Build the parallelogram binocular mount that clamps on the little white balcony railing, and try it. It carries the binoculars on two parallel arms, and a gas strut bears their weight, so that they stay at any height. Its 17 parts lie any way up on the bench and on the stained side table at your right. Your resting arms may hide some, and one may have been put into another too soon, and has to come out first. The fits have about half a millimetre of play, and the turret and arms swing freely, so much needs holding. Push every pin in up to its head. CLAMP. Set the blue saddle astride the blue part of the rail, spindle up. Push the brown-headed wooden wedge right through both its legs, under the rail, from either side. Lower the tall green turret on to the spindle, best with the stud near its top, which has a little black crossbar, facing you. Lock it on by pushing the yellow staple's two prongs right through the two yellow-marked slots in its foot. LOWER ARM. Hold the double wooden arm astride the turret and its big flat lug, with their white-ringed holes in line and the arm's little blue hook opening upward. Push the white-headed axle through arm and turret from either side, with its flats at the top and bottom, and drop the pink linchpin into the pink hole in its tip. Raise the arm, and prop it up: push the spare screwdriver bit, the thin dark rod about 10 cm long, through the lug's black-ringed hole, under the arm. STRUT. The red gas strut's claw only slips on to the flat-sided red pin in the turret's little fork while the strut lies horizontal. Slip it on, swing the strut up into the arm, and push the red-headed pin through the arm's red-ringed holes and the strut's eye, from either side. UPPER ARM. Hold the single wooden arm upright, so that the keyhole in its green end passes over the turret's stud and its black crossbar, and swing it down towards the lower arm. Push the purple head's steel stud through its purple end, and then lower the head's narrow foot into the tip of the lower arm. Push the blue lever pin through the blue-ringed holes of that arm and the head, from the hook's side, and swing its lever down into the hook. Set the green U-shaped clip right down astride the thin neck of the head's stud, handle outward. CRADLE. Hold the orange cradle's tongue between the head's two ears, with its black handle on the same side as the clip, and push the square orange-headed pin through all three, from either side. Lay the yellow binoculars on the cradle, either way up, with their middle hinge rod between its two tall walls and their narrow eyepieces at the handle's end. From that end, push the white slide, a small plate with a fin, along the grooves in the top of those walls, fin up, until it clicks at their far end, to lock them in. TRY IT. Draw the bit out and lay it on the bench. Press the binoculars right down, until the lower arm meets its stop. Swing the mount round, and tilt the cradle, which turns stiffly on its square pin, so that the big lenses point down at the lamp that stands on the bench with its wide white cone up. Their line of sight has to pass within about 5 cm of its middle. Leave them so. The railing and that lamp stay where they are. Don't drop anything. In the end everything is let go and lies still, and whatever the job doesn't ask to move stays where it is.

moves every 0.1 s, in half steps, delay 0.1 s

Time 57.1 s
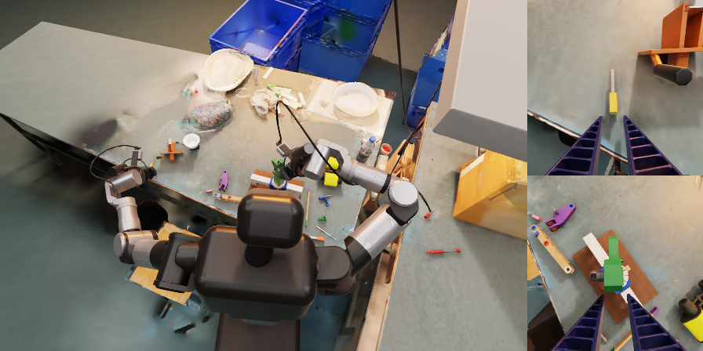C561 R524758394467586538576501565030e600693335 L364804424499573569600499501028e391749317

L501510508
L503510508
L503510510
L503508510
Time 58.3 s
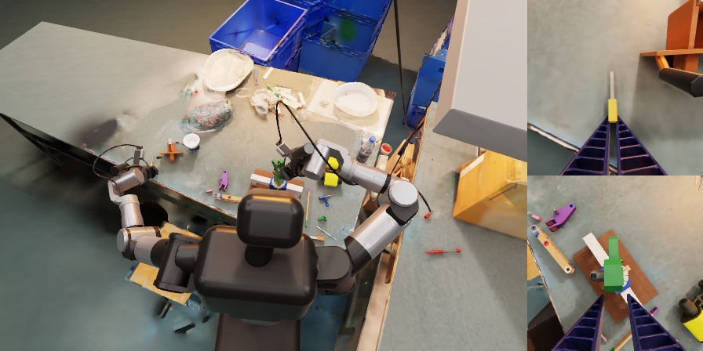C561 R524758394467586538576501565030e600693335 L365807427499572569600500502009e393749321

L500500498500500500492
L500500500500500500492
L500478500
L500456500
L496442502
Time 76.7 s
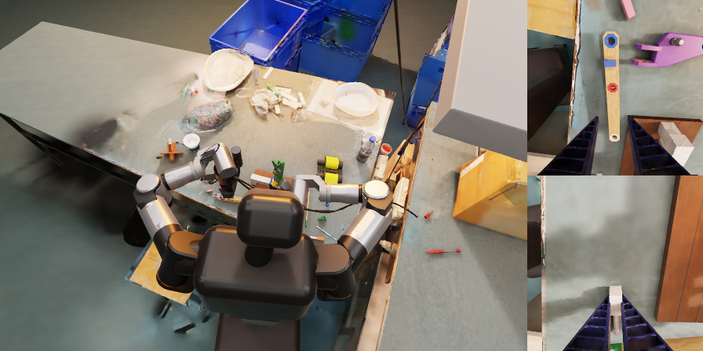C561 R529807362487599503522500598014e593714342 L468791384500600501517499599038e409725354

R500500500500500500487
R500478500
R500456500
R500442504
R500442502
R500466502
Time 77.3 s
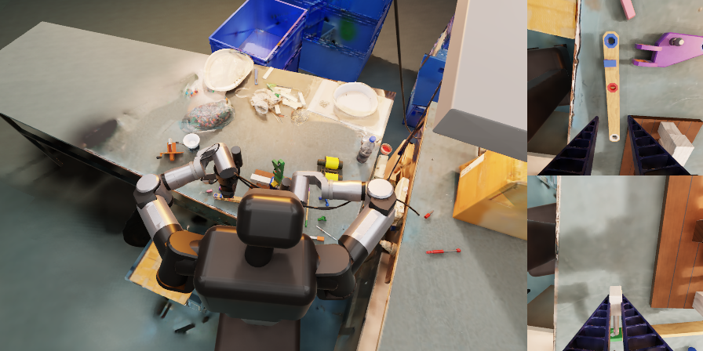C561 R529799362487599502522500598014e594710342 L468791384500600501517499599038e409725354

R500488502
hold
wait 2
L500524500
L500544500
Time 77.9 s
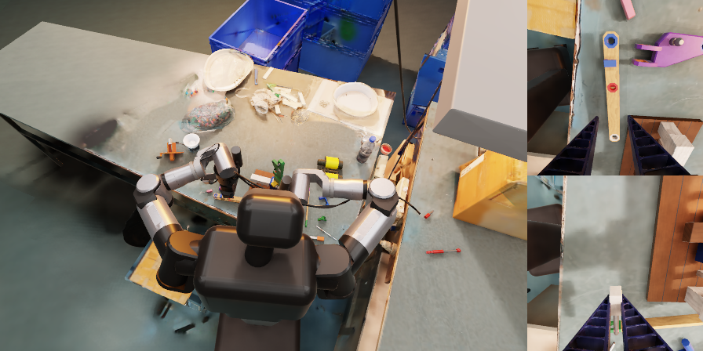C561 R529796362487599503522500598014e594708342 L469792384501600501517499598038e409725354

L498550496496498500500
L498538498
L498530500e500500500
L498524498e500496502
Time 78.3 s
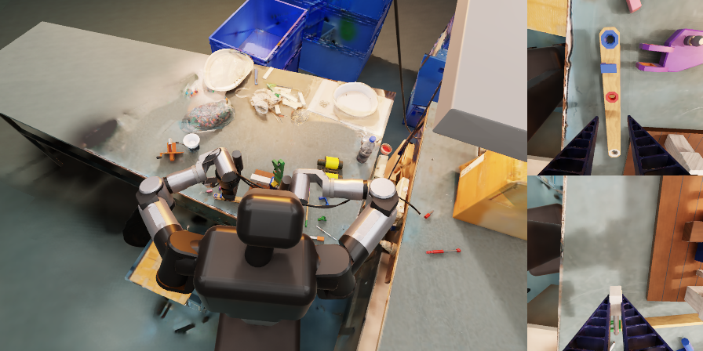C561 R529796362487599503522500598014e594708342 L469800384501600500517500599038e409728353

L496518500
L496516502
L498516500
L498512500
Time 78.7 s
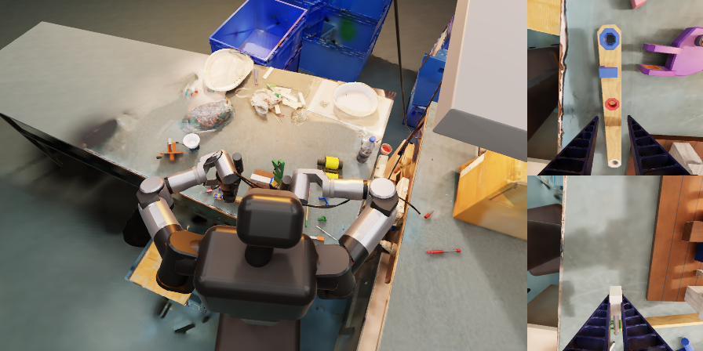C561 R529796362487599503522500598014e594708342 L469804384501600500517500599038e410729353

L498512500
L498514500
L498514498
L498508500
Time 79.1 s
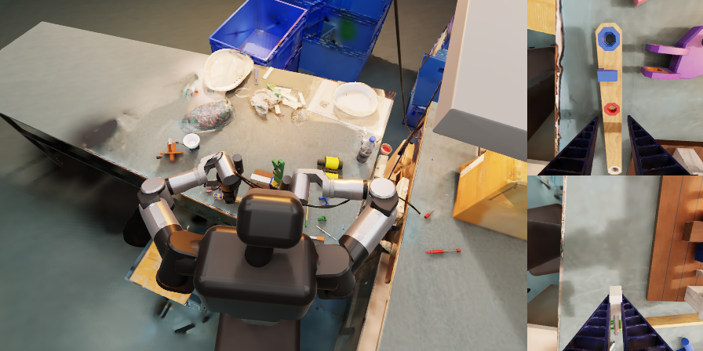C561 R529796362487599503522500598014e594708342 L469806384501600500517500599038e410730353

L496502500
hold
hold
L498502500500500500462
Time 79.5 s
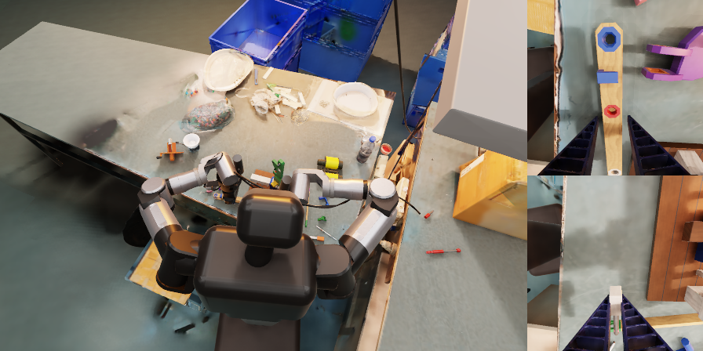C561 R529796362487599503522500598014e594708342 L469807384501600500517500599038e410730353

L498502500500500500462
L498500500500500500477
L498500500500500500482
L500500500500500500482
